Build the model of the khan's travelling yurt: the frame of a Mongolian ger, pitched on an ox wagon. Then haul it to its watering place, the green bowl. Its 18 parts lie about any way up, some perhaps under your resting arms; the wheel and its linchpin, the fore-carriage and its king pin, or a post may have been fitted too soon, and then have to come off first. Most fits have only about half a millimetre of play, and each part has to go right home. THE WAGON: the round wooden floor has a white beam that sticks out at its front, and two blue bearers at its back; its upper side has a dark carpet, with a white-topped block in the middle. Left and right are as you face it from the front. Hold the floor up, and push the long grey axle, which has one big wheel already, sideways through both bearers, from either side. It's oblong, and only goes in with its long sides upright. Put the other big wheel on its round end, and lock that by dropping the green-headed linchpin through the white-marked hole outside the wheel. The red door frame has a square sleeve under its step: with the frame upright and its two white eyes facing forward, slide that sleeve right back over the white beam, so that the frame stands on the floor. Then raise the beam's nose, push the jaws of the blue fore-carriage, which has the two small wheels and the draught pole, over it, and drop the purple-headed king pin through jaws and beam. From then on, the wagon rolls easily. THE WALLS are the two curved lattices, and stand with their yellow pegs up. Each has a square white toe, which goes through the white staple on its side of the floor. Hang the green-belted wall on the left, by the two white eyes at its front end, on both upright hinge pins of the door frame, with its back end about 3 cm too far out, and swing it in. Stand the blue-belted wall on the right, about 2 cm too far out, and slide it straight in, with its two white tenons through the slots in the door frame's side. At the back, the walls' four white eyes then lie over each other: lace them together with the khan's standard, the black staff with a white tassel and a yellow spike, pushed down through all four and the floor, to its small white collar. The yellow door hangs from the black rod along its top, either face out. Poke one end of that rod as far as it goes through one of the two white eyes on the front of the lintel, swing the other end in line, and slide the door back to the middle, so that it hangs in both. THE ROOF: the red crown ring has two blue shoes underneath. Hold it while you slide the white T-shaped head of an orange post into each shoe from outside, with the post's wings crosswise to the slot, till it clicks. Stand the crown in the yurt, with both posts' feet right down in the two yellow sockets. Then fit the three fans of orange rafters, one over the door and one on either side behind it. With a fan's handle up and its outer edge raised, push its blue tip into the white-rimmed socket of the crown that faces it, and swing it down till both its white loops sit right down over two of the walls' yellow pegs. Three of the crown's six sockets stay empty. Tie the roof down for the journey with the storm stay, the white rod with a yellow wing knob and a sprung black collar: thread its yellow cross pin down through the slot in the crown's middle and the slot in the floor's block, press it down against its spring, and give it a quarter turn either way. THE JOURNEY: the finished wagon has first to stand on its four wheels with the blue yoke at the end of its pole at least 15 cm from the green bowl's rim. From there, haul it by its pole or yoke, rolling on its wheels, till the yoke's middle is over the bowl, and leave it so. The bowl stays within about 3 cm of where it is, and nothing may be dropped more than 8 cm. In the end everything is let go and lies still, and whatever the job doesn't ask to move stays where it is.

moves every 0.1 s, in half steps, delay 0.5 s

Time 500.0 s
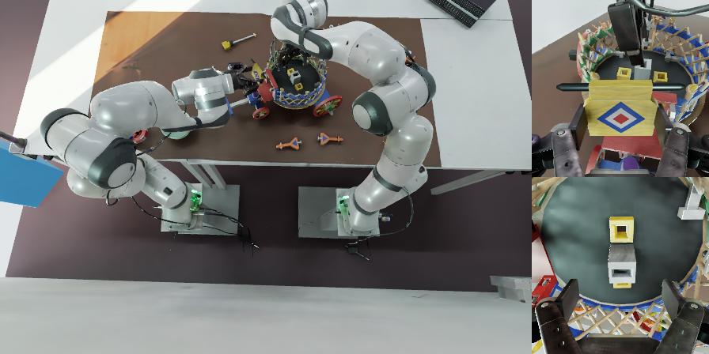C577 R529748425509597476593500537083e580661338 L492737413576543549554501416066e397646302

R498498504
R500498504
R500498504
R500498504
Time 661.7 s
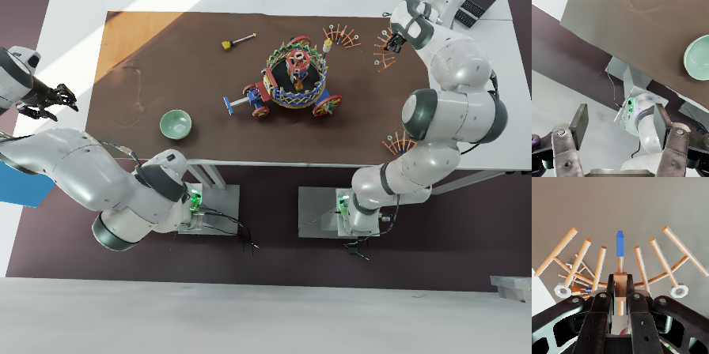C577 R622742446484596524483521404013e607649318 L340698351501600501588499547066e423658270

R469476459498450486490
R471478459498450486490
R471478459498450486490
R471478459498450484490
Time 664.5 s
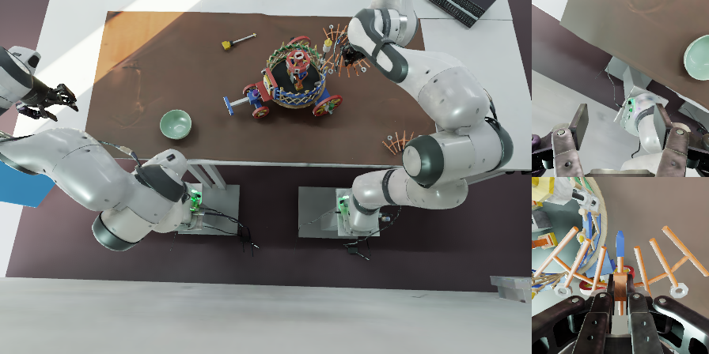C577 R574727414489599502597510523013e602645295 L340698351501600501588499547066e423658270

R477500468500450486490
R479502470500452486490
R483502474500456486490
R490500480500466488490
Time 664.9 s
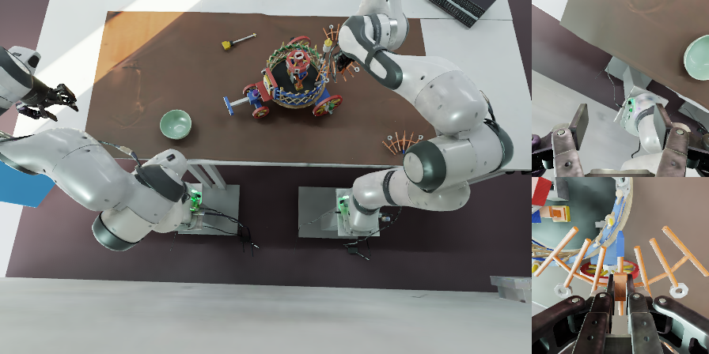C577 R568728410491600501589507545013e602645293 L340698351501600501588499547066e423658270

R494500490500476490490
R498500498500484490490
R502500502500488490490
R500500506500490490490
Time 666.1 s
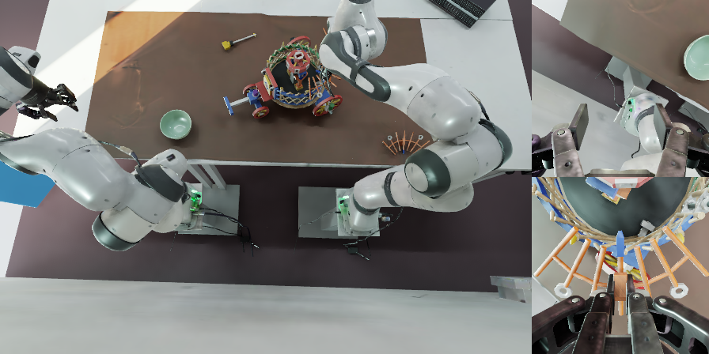C577 R556730402497600499561503579013e602645292 L340698351501600501588499547066e423658270

R512504518500502492490
R508502516498502494490
R504498514
R500494512
R500494508
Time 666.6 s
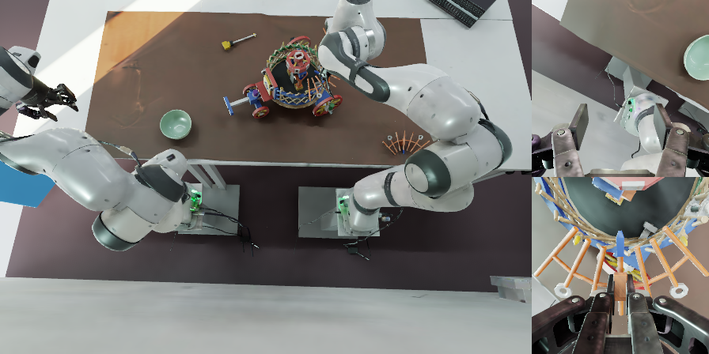C577 R556730402498600499560502580013e602645292 L340698351501600501588499547066e423658270

R500494502
R500496498
R502498496
R502498496
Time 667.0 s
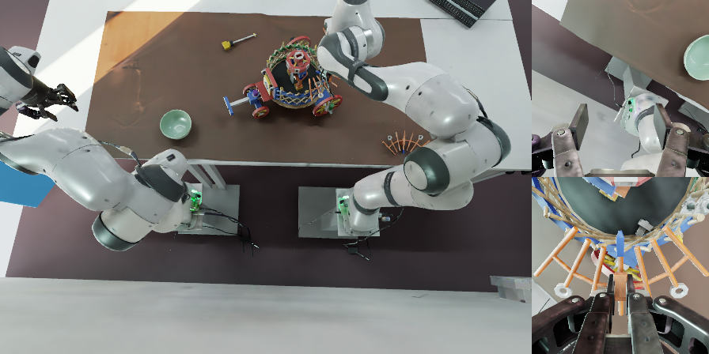C577 R557731404501600499560500580013e602645294 L340698351501600501588499547066e423658270

hold
hold
R492504504
R486508510
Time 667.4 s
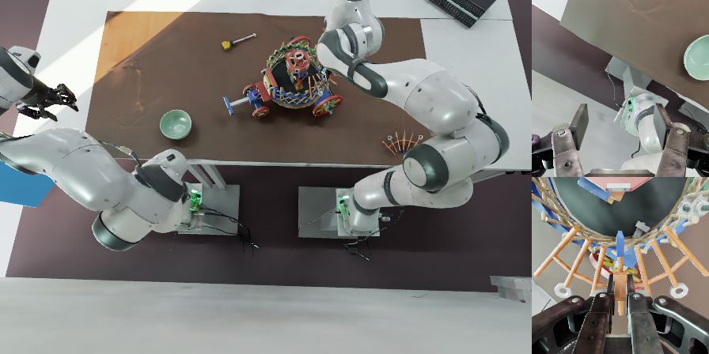C577 R557730405501600498561501579013e601645295 L340698351501600501588499547066e423658270

R482510512
R480512518
R478512520
R478512522
R482510520
R482508520
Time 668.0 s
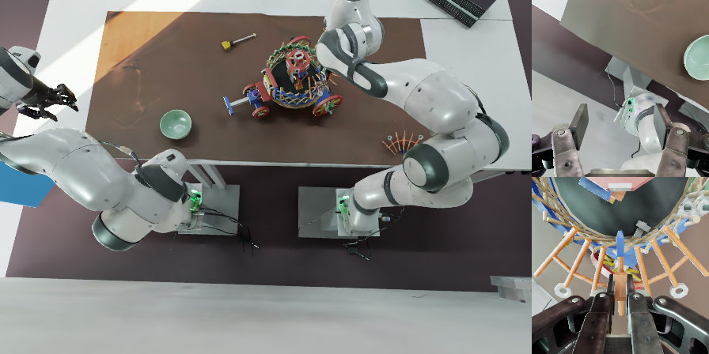C577 R556730405501600498561501579013e601645296 L340698351501600501588499547066e423658270

R480508522502500500490
R480506520
R484506518
R488506514
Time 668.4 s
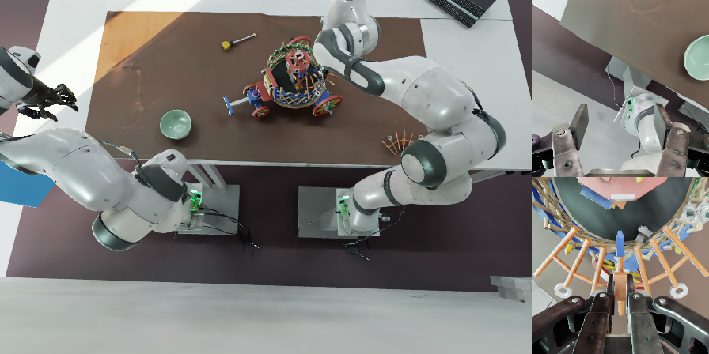C577 R554732406501600497561502579013e600645298 L340698351501600501588499547066e423658270

R490504510
R492504508
R492502508
R494502508
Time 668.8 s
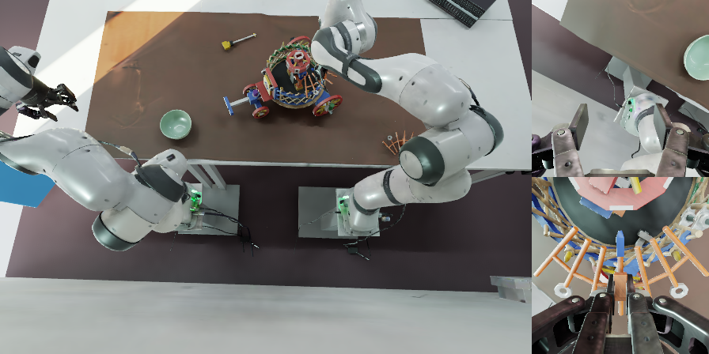C577 R552732407501600497562502579013e600645300 L340698351501600501588499547066e423658270

R496502508
R500502506
R502502504
R504500502
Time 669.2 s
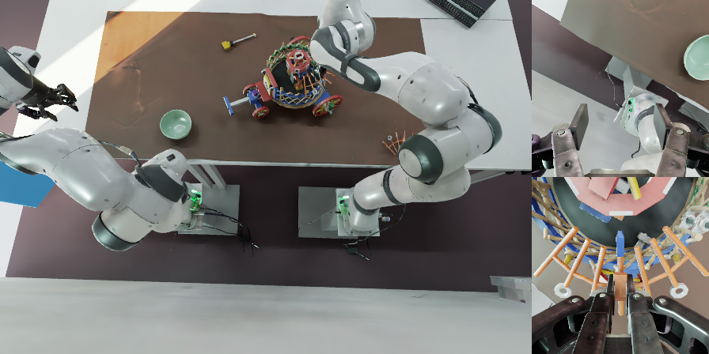C577 R551732408501600497561502579013e599646301 L340698351501600501588499547066e423658270

hold
hold
hold
hold
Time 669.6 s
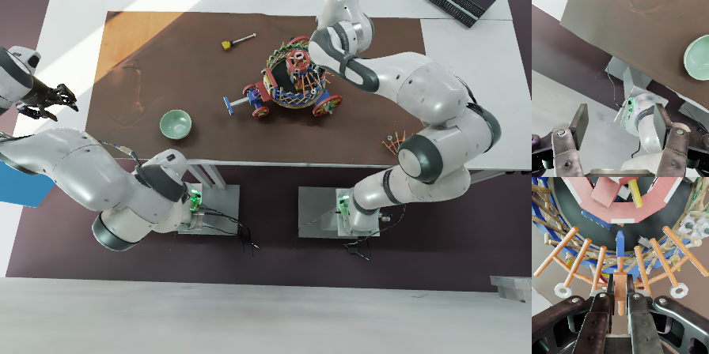C577 R551733409501600498561501579013e599646301 L340698351501600501588499547066e423658270

hold
R498500500
R496502502
R494502502
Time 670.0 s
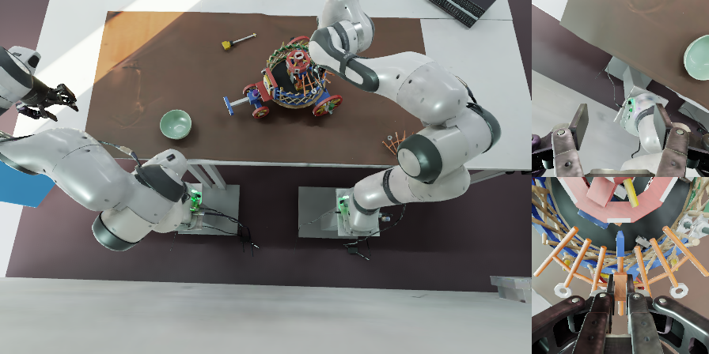C577 R551733409501600498561501579013e599646302 L340698351501600501588499547066e423658270

R492504504
R490504508
R490506510
R488506510
R488506510
R490504508
R492504506
R494502504
R496502502
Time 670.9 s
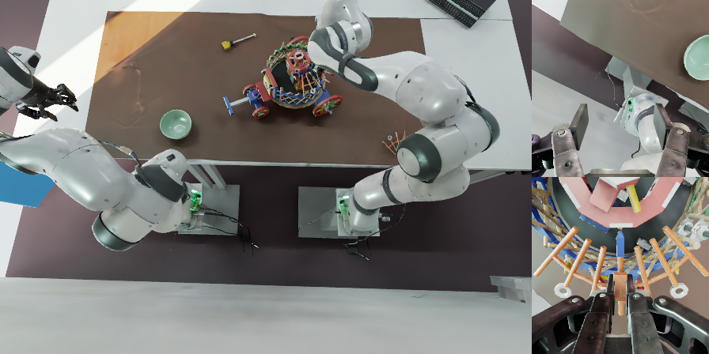C577 R550733410501600498561501579013e598646302 L340698351501600501588499547066e423658270

R496502502
R496502502
hold
hold
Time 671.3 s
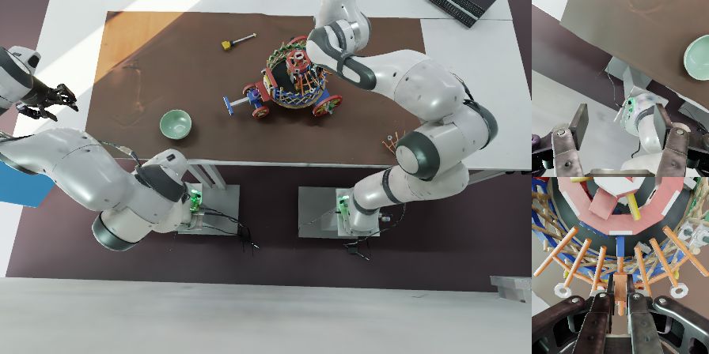C577 R549734410501600498561501579013e598646303 L340698351501600501588499547066e423658270

hold
hold
hold
hold
hold
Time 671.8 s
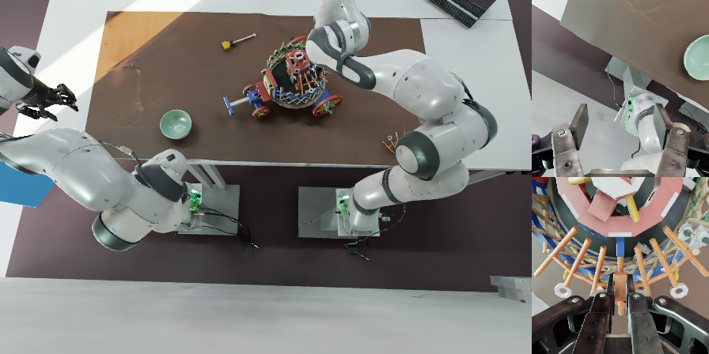C577 R549734410501600498561501579013e598646304 L340698351501600501588499547066e423658270

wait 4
R500500502
R498502504
R496502504500500502490
R496504506
R496504506
R498504504
hold
hold
hold
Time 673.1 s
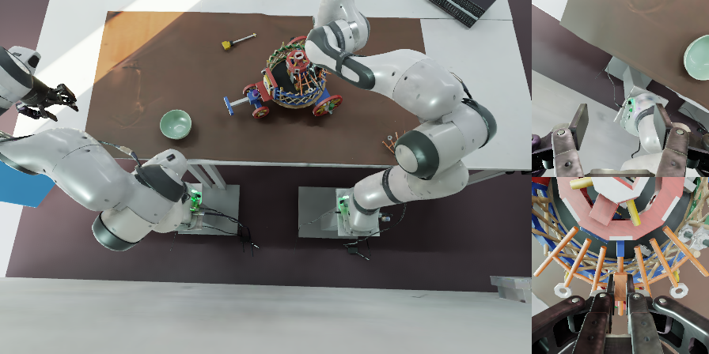C577 R548734411501600498561501579013e597646304 L340698351501600501588499547066e423658270

hold
hold
R498500500500500504490
hold
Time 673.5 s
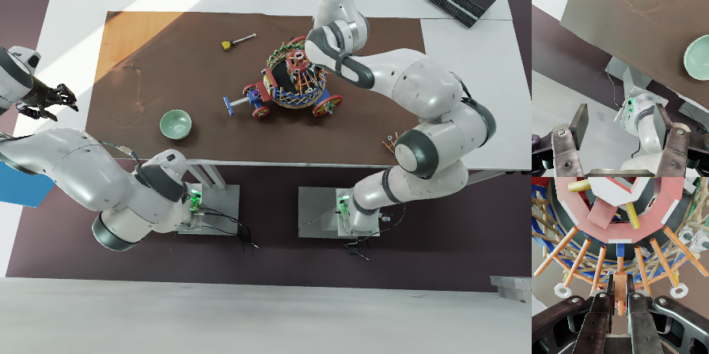C577 R548734411501600498562501579013e597646305 L340698351501600501588499547066e423658270

R498502498502500506490
R496502496502498506490
R496504494502498506490
R500506492502498506490
R502506490502498506490
R504504490504498504490
R506500488504498504490
R506500488504498504490
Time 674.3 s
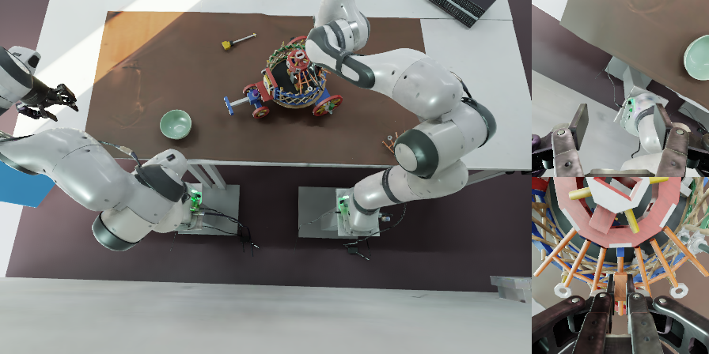C577 R548734412499600499562501578013e597646305 L340698351501600501588499547066e423658270

R506500488504498504490
R506500488
R504498490504498504490
R502500494
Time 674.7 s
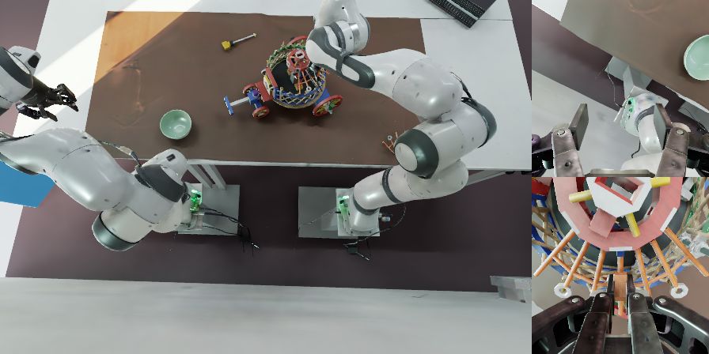C577 R547735413497600500562502578013e598646304 L340698351501600501588499547066e423658270

R500500500502500504490
R500500502502500504490
hold
R498502504502500504490
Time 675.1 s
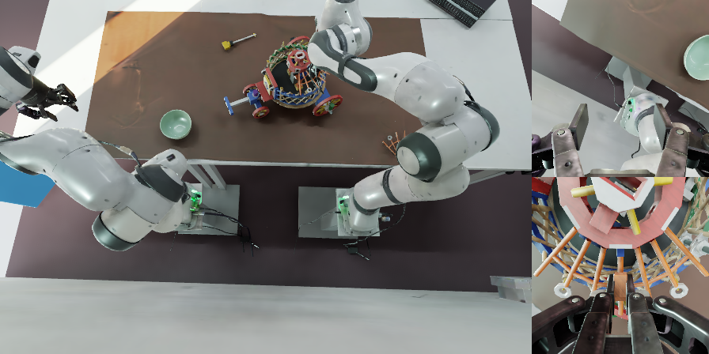C577 R548735411495600502561501579013e599646302 L340698351501600501588499547066e423658270

R498502502504500504490
R500502502504500504490
R500502500504500504490
R500500500504500506490
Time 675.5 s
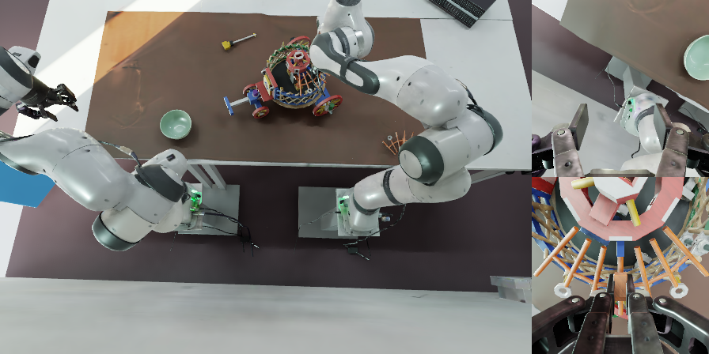C577 R548735411493600503561502579013e599645300 L340698351501600501588499547066e423658270

R500502500504500506490
R500502500504500506490
R500502500504500506490
R500502498504500506490
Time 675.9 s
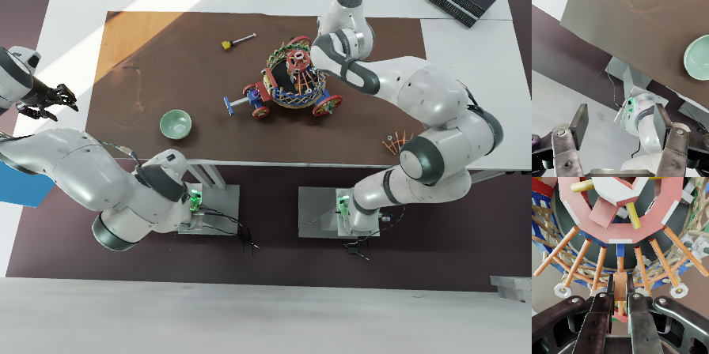C577 R548736411492600504561502579013e600645300 L340698351501600501588499547066e423658270

R500502498506500506490
R500504498506500504490
R500504498506500504490
R500504498504500506490
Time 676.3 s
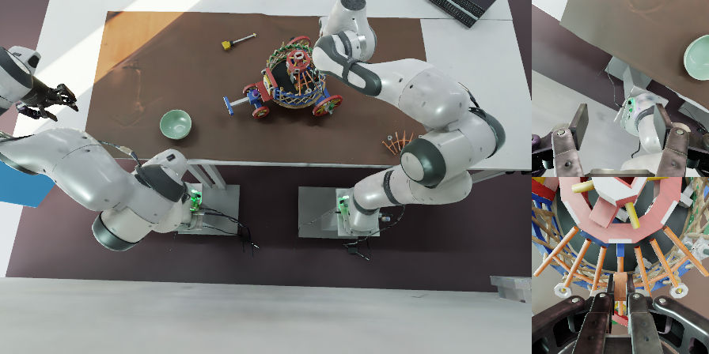C577 R548736411488599507561502579013e601645298 L340698351501600501588499547066e423658270

R500504498504500506490
R500504498504500506490
R500504498504500506490
R500504498506500506490
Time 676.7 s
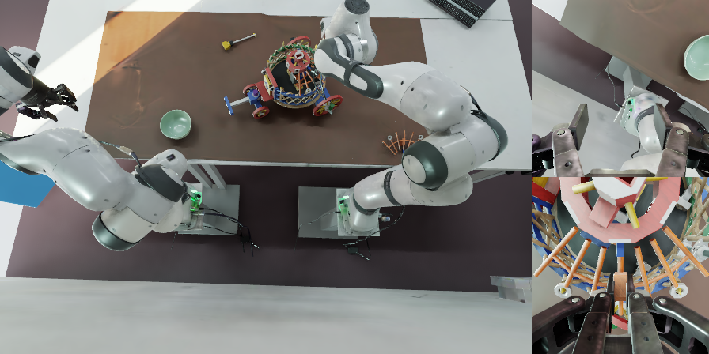C577 R548736412486599509561501579013e601645296 L340698351501600501588499547066e423658270

R498504498506500508490
R498504498506500508490
R498502496506498508490
R498502496504498506490
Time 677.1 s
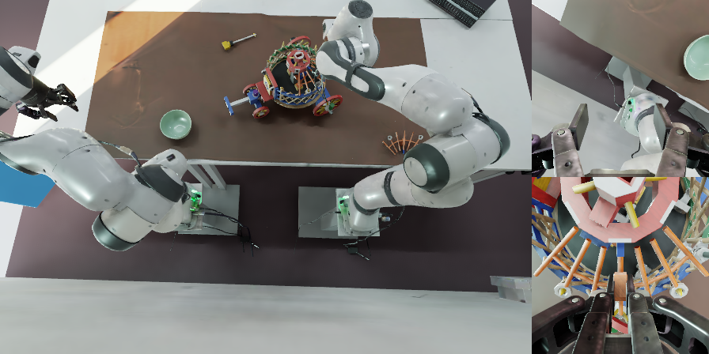C577 R548737412482598512561502579013e602645295 L340698351501600501588499547066e423658270

R496502498504500506490
R496502498504500506490
R496504498506500506490
R496504498504498506490
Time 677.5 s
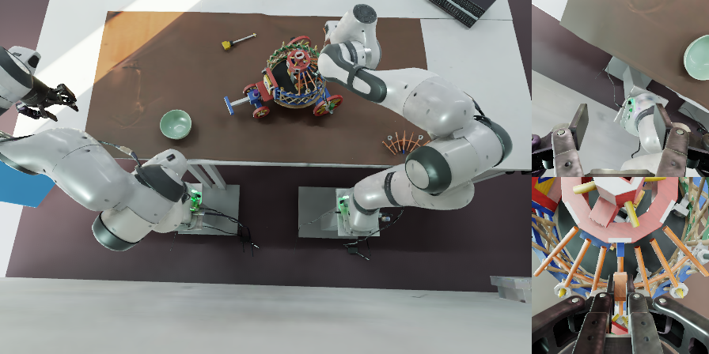C577 R548738412478597515561502579013e603645293 L340698351501600501588499547066e423658270

R496504498
R496504498
R494504498
R494504498
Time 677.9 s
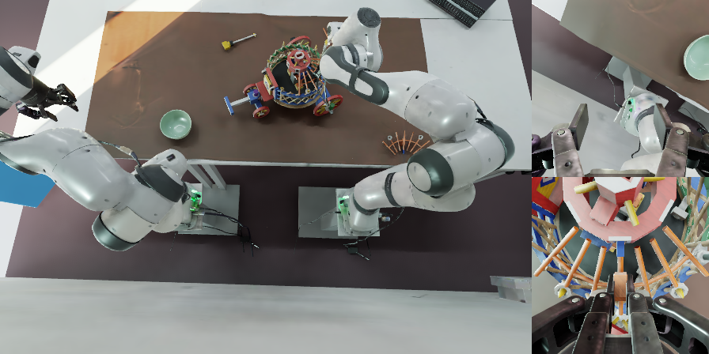C577 R548738412476595517561501579013e604645292 L340698351501600501588499547066e423658270

R496504498
R496504498
R496504500
R498504500
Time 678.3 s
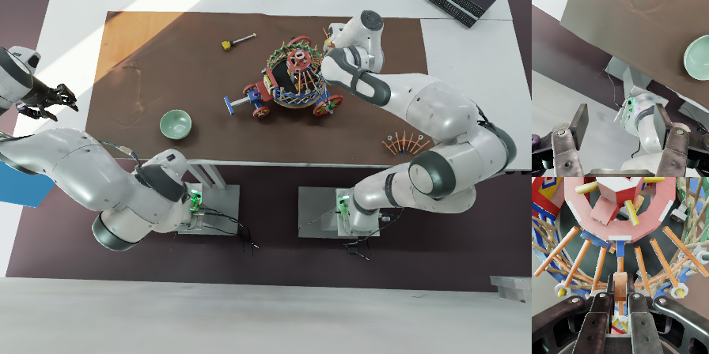C577 R548737412474595518561501579013e604646291 L340698351501600501588499547066e423658270

R498504500
R498504500
R498504500
R498504500
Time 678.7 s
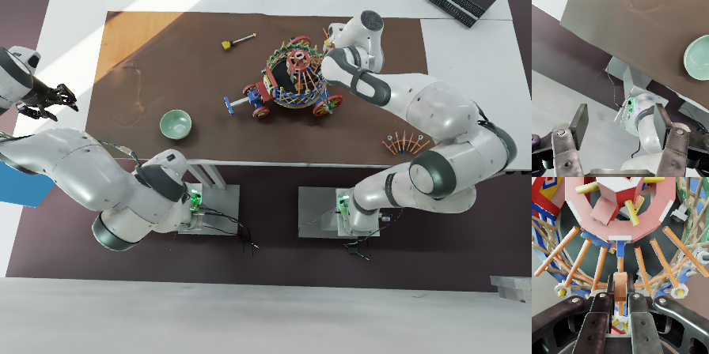C577 R547738412474595518561502580013e604646291 L340698351501600501588499547066e423658270

R498504500
R498504500
R500504500
R500504500
R500504500500500498514
hold
R500504500500500498514
R500498504500502500505
R502496506
R502496506
R508476502
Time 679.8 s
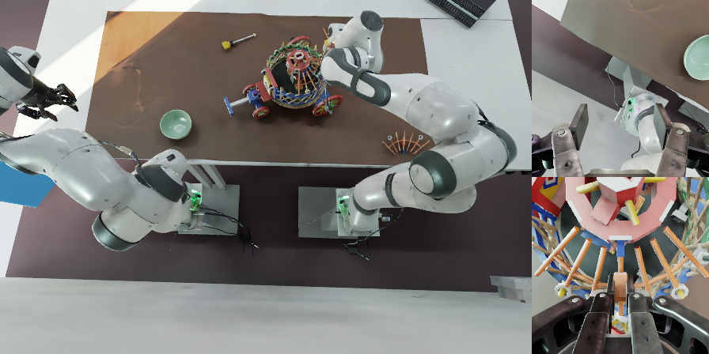C577 R547738411474595518560502580021e604646291 L340698351501600501588499547066e423658270

R512456498
R520430492
R526404487
R526412487
R524430490
R520454492
R518470496
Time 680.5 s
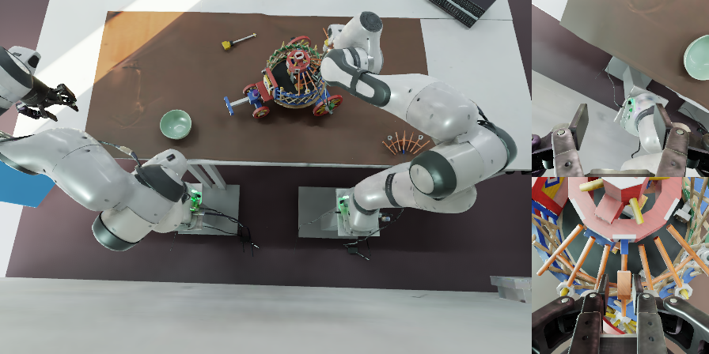C577 R547736411474595517560502580027e605646290 L340698351501600501588499547066e423658270

R516476498
R516476498
R516478498
R512480498
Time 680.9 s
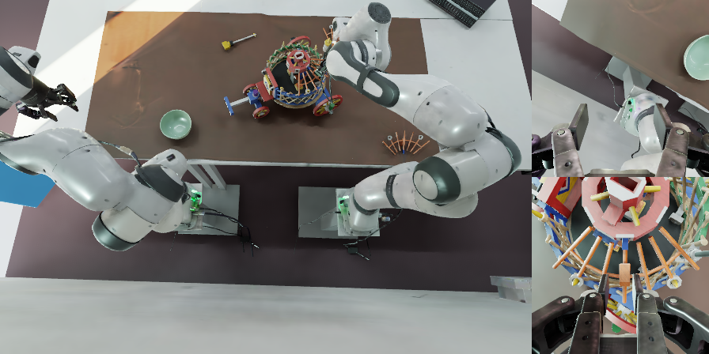C577 R548729410472594517560503580027e606646287 L340698351501600501588499547066e423658270

R506488498
R502496498
hold
R498504500
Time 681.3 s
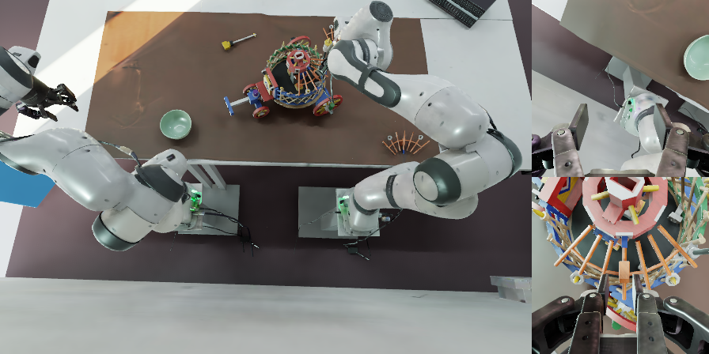C577 R550728410473595517560503580027e607646286 L340698351501600501588499547066e423658270

R498506500
R498506500
R498506500
R498506500
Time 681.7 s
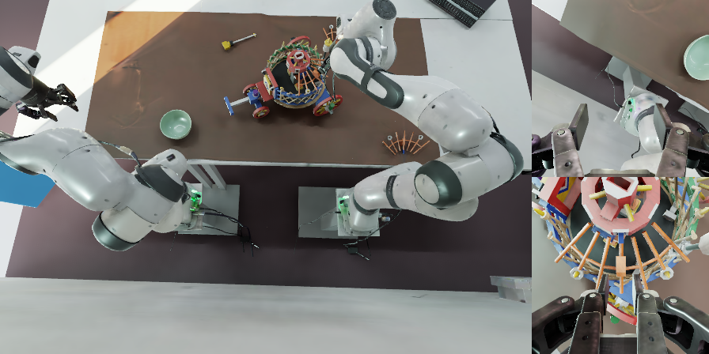C577 R551726409474595518561502579027e607646285 L340698351501600501588499547066e423658270

R498506500
R498506500
R498504500
R498504502
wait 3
R516488482
R533474463
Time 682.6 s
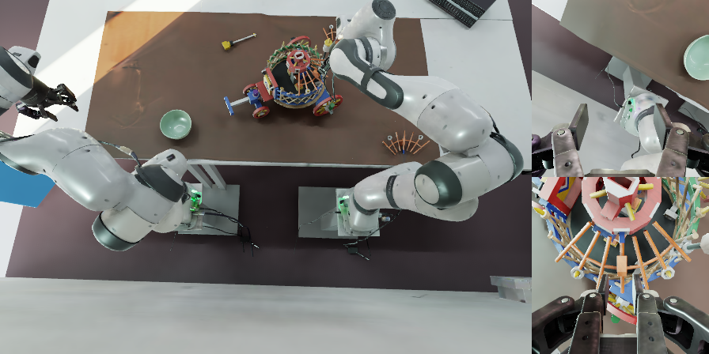C577 R551726409474595518561502579027e607646284 L340698351501600501588499547066e423658270

R551460443
R549458443
R555452431
R560450423
R566450417
R553460431
R553460431
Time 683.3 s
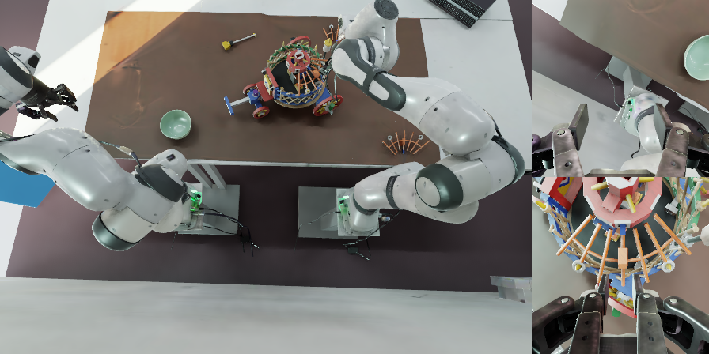C577 R554724406475595517561502579027e608647281 L340698351501600501588499547066e423658270

R555460429
R562456423
R551464435
R553460433
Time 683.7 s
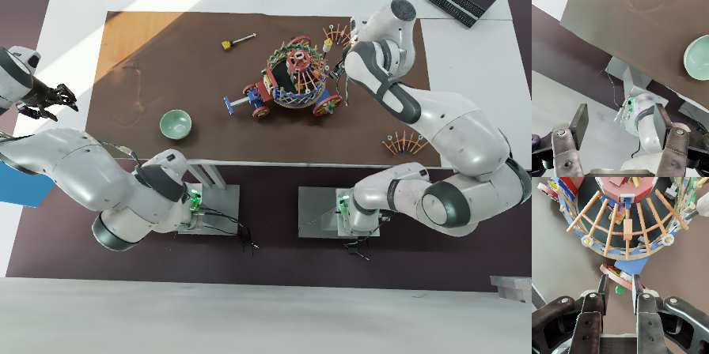C577 R561717397475595517562502578027e612650271 L340698351501600501589499547066e423658270

R557460431
R565456427504496502500
R553464439504496502500
R555462439506498504505
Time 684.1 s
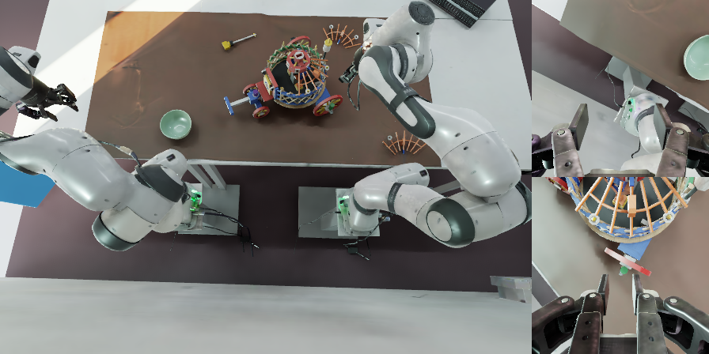C577 R569711388476595517563502578027e616655260 L340698351501600501589499547066e423658270

R559462439506498504505
R569460435506500504500
R557466445
R561462447506502504500
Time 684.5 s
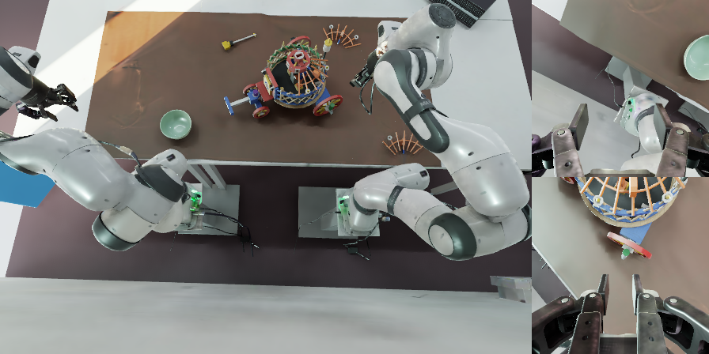C577 R576706382476596517564502577027e618659254 L340698351501600501589499547066e423658270

R565458451506506502500
R573454451506510502500
R583442462510520504500
R591432470512528504500
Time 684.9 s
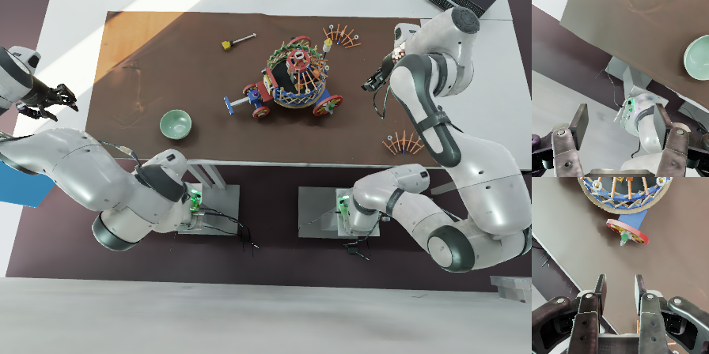C577 R584701375477595519567501574032e618664246 L340698351501600501589499547066e423658270

R582430490512538506500
R570432505512544506500
R546438525512548506500
R525440543514548504500
